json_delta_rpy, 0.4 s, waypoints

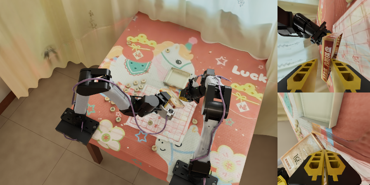R 358 -100 27, -18 68 -71, 9 -70 -70, 0. L 275 -55 104, 83 -44 -34, -32 13 -94, 29. Camera -367 -210 1223, 46 23 -85, 44 -90 0

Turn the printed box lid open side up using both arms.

{"right": {"position": {"x": 14.9, "y": -4.7, "z": -7.2}, "rotation": {"roll": 0.2, "pitch": -3.0, "yaw": -1.0}}, "left": {"position": {"x": -6.4, "y": 0.6, "z": -26.2}, "rotation": {"roll": 1.9, "pitch": -2.1, "yaw": -1.9}, "grip": 0.31}}
